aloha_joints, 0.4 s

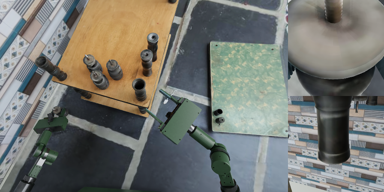R joints 119 -71 -112 -97 -91 -34 -51, 653 -119 453, 58 81 11, -81 58 1, 85. L joints -85 -78 106 -86 30 32 -51, 666 470 86, 81 14 -57, 17 -99 0, 56. Torso joints 155. Base. Camera 507 -105 1009, 29 5 -96, 5 -100 -4
[-1.486, -1.362, 1.859, -1.499, 0.532, 0.567, -0.896, 0.65, 2.081, -1.233, -1.946, -1.688, -1.583, -0.600, -0.883, 0.99, 0.155, 0.000, 0.000, 0.000]

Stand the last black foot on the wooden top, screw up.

[-1.477, -1.354, 1.864, -1.525, 0.522, 0.583, -0.892, 0.18, 2.081, -1.233, -1.946, -1.688, -1.583, -0.600, -0.883, 1.00, 0.155, 0.000, 0.000, 0.001]
